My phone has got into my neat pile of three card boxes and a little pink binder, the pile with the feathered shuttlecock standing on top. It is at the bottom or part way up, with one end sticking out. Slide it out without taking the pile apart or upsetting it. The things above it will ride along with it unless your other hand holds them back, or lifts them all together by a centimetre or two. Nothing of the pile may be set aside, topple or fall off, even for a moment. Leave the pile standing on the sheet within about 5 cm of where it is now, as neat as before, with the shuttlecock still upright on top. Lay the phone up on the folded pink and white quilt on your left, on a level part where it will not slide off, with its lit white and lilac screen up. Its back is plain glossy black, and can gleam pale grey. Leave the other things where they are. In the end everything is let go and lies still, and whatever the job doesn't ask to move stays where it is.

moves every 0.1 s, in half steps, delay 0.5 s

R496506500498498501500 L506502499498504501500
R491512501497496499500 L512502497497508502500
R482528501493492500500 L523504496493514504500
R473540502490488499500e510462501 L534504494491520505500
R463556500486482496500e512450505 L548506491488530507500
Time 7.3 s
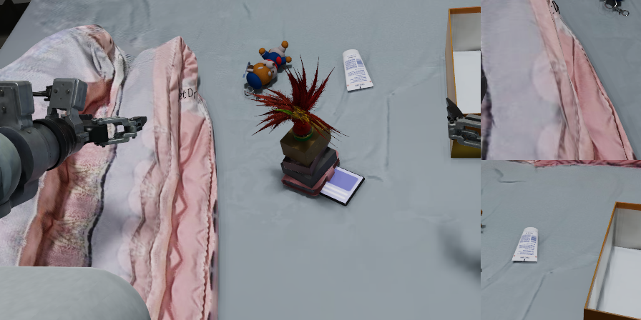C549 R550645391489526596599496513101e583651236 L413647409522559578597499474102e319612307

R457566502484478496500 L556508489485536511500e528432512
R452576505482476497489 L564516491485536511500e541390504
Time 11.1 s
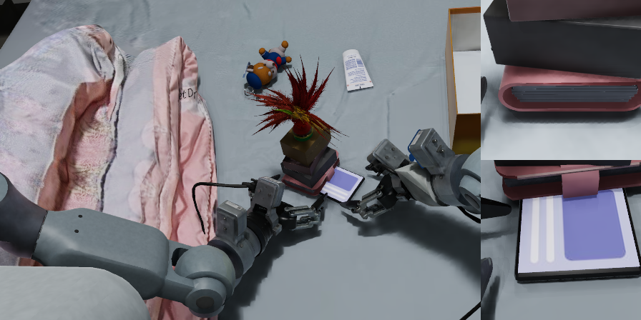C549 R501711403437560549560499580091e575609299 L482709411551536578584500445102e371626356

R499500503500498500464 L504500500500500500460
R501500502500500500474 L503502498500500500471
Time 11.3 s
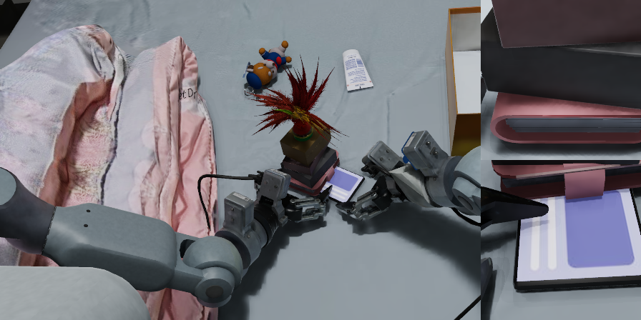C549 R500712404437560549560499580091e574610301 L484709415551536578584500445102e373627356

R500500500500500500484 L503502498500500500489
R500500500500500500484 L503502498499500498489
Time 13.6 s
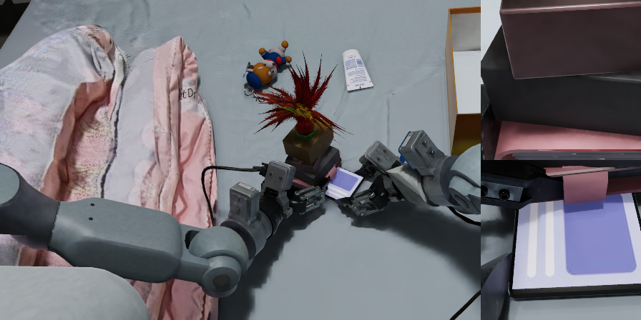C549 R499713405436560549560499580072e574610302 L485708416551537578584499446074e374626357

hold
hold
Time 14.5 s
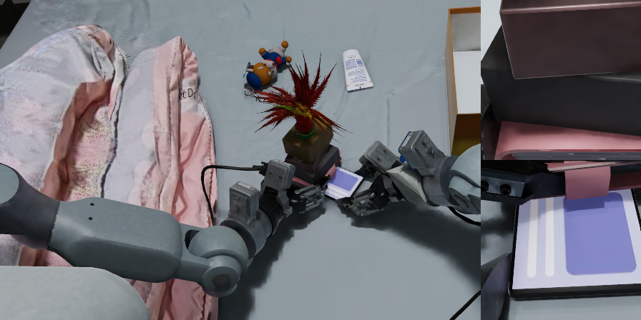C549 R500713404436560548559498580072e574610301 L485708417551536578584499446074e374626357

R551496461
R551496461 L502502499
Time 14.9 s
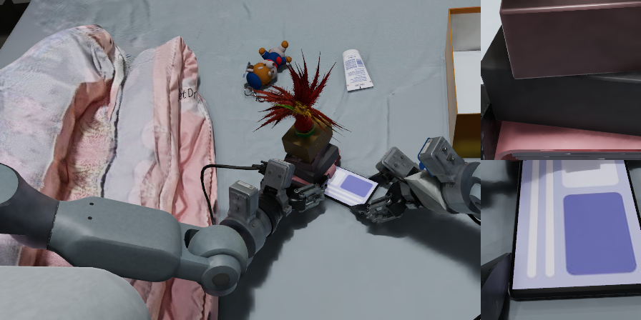C549 R508713398436560548559498580072e578610294 L485707417551536578584499446074e374626357

R528456461 L500516500
R522444462 L500518500
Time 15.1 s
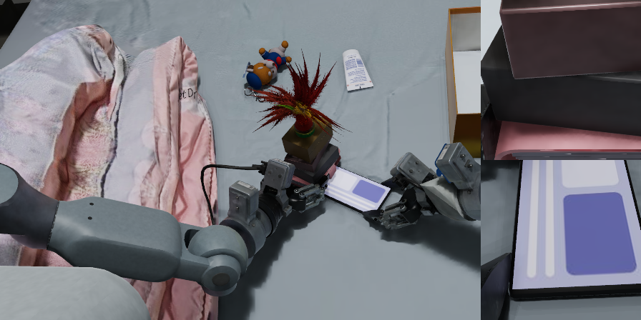C549 R513713394436560548559498580072e580611289 L485707417551536578584500446074e374626357

R507430461 L499518498
R499422459 L502516499
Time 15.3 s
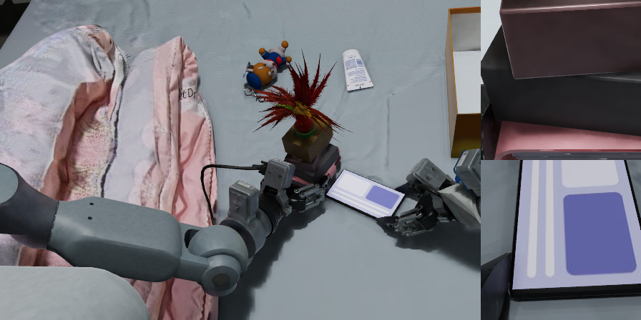C549 R518713390437561548560499580072e582611283 L485707417551536578584500446074e374626357

R486412452502498503490 L500512500
R478404450502496503490 L502508499
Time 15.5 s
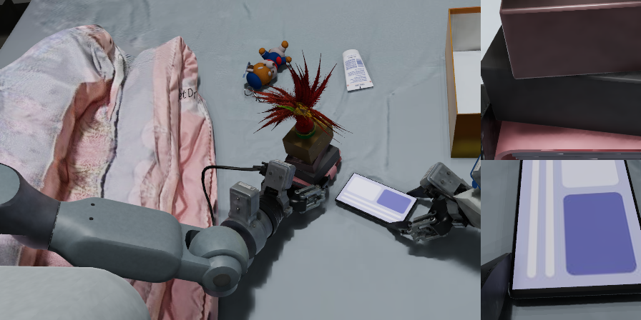C549 R522709386437561548560499580072e584612275 L485708417551536578584499446074e374627357

R468398449504496502490 L502504499502500499528
R461392449505494501490 L502504499500500500528
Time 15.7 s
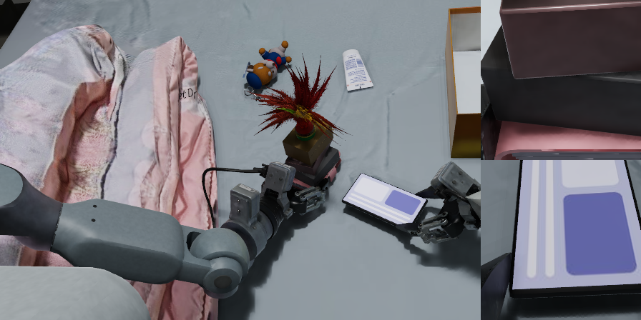C549 R524703382437561548560499580072e586614266 L485710417550536578584499446074e375628357

R443394457506496503490 L497508499499500503522
R433402467 L497508499499500503506
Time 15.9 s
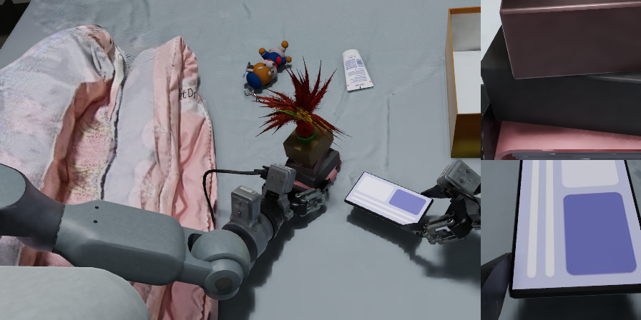C549 R524695376437561547560499580072e587618257 L485711417550536578584499446074e375628357

R407414480 L497504495
R391420491503502501490 L496500493
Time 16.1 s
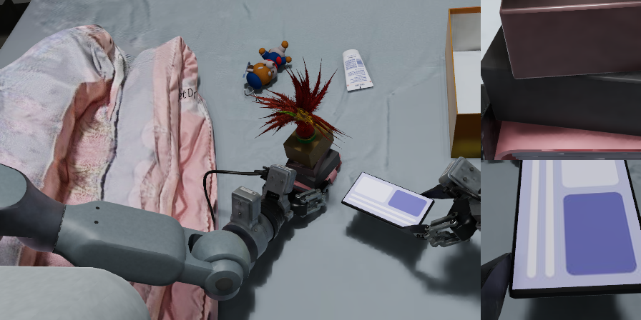C549 R522687371437562546559500581072e587627248 L485711417551535579584499446079e375629357

R381432495501504497490 L490494483
R379436498502504496490 L482490476
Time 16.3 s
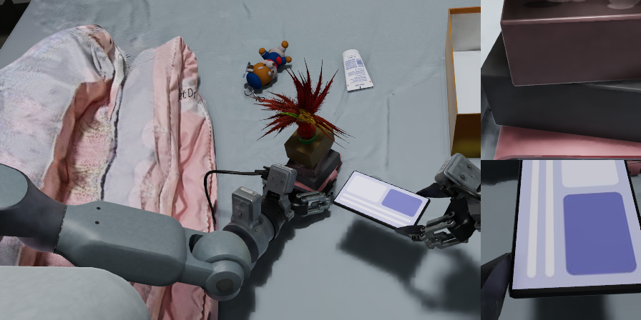C549 R517677366436561546558500581072e587634244 L485711417551536579584499446100e375629357

R380450512502504496490 L476486463
R381460525502506496490 L471482454
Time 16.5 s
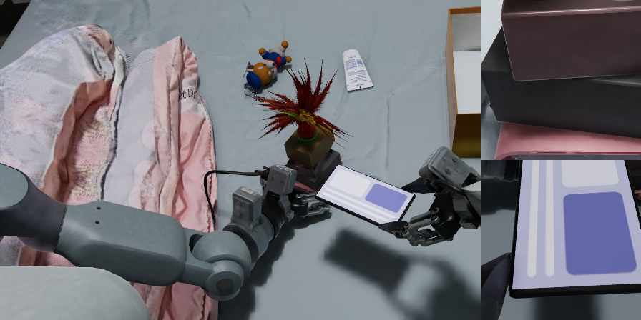C549 R509668364435559547559500581072e587633244 L485711417550536579584500446101e375629357

R385482546501512497490e433334599 L469478446
R387492561501514497490e411344614 L467478443
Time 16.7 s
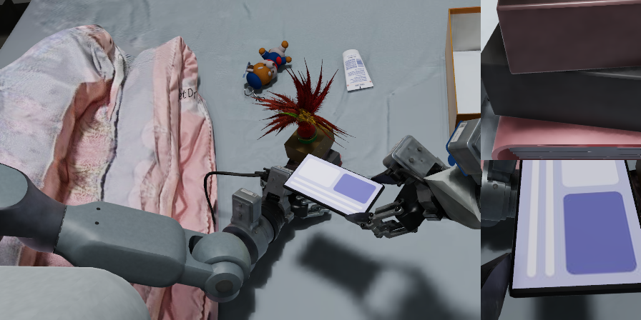C549 R497660364436559549561501579072e587624248 L484711415550536579584500446101e374628357

R395504570500516496490 L469480446
R391498579501518497490 L472482452e463496484
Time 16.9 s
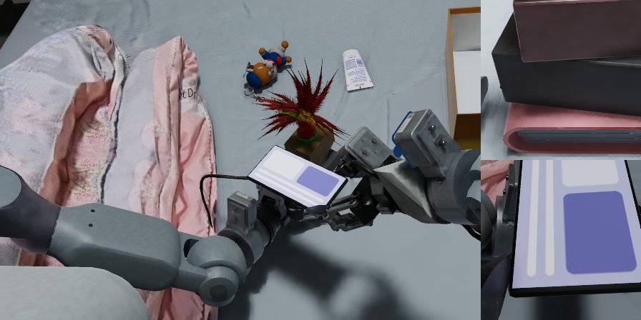C549 R484654366437559551563500578072e585610255 L482709412550536579584500446101e372627356

R391498584502518499490 L480488465e470502488
R392498585503516501490 L488492475
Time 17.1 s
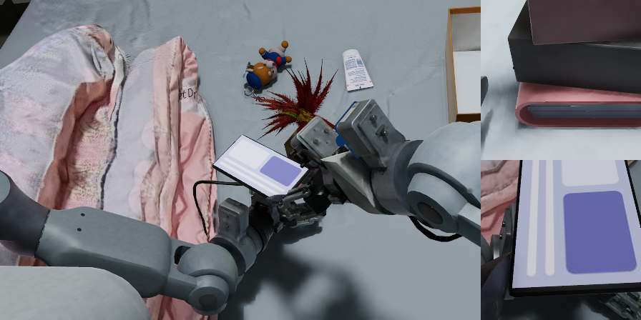C549 R472651371439558554566500575072e579594265 L479707408550536579584500446101e369625355

R408504597502516503490 L494496485
R421508608502514503490 L497498495
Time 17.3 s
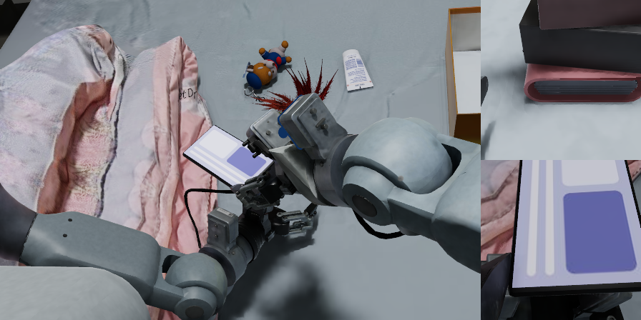C549 R461652377444560557571499570072e569580278 L475705402550536579584500446101e366623354

R444516623502514503490
R453520631501514506490
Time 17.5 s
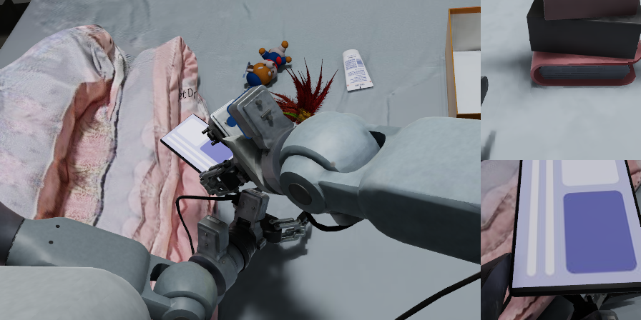C549 R450652385448560561576499565072e557572290 L473703399550536579584500446101e363623353

R462524638502516508490e443562589
R462524638502514508490e449576587
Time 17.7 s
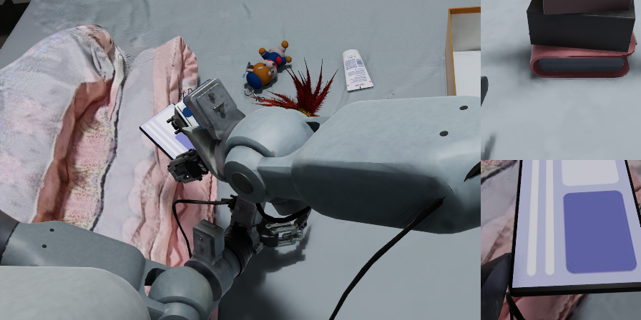C549 R439653394451560563579499561072e546570302 L473702397551536579584500446101e362623352

R464526629502512508490 Le492510498
R465524624502512508490 Le492510498
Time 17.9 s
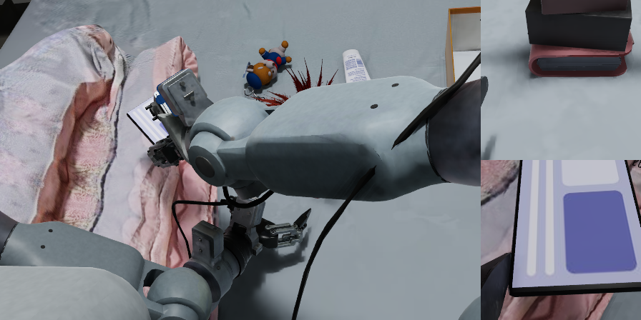C549 R433656405453560565581500558072e536571311 L473702397551536578584500446101e362623352

R469524606501508506490
R473526589502506503490e461578548
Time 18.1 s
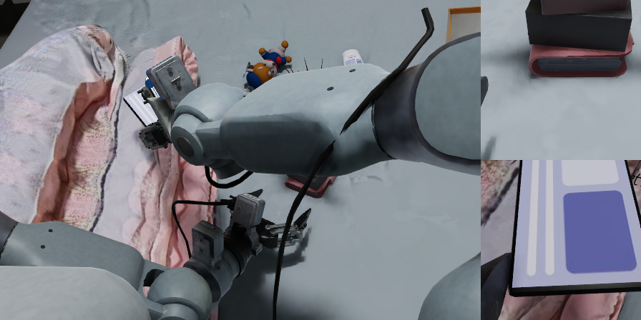C549 R429659418456558568584501554072e530576320 L473702397551536579584500446101e362623352

R483526570e476576539
R482524552
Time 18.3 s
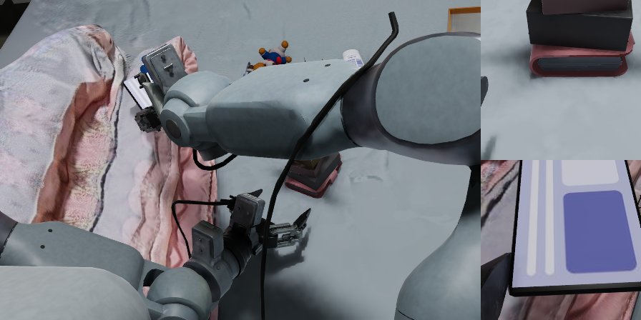C549 R424663431457558570586503551072e523583328 L472702397550536579584500446101e361623352

R485512534
R492506523
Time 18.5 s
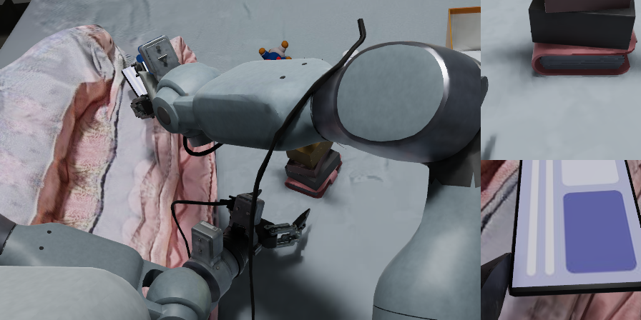C549 R420666441457557570587505549072e518590334 L472702397550536579584500446101e361624352

R501500513e505528509
R502498508e510524506
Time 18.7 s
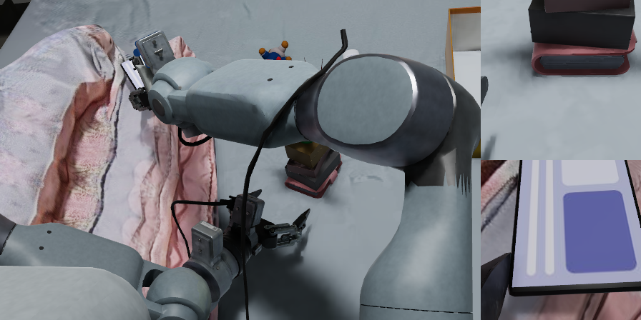C549 R418670448459556572588504547072e514596337 L472702397550536579584500446101e361624352

R503496505
R506492506
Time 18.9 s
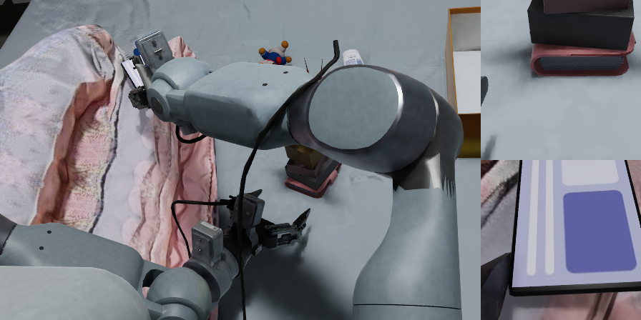C549 R416672451458556571588505547072e512600339 L472702397550536579584500446101e361624352

R506494506
R506494506
